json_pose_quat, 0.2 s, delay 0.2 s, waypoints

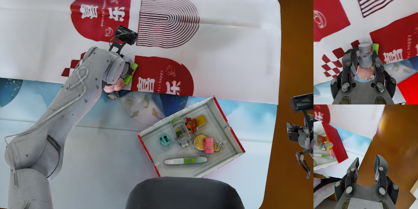R 377 -355 193, 48 15 -87, 29 -96 0, 46. L 557 174 26, 29 -12 -95, -38 -92 0, 39. Camera 189 32 1287, 19 2 -98, 8 -100 0
{"right": {"position": [0.377, -0.355, 0.193], "rotation": [0.038, -0.955, -0.143, -0.255], "gripper": 0.046}, "left": {"position": [0.557, 0.174, 0.026], "rotation": [0.031, 0.968, -0.192, 0.156], "gripper": 0.039}}

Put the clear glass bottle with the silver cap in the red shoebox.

{"right": {"position": [0.377, -0.354, 0.192], "rotation": [0.038, -0.955, -0.144, -0.255]}, "left": {"position": [0.554, 0.175, 0.068], "rotation": [0.031, 0.969, -0.191, 0.154], "gripper": 0.000}}
